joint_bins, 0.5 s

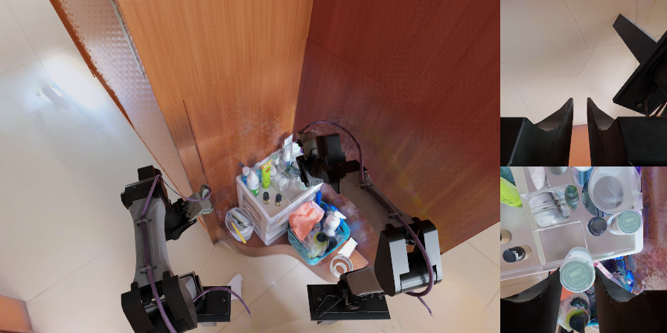R joints 13 82 59 -26 -8 -10, 352 -131 372, 60 28 -75, 43 -90 1, 31. L joints 18 66 59 -82 15 80, 158 271 382, 10 -23 -97, -89 -46 2, 13. Camera -146 43 1160, 57 1 -82, -1 -100 -2

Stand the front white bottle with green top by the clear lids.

144 136 105 160 138 137 0 128 128 128 128 128 128 36
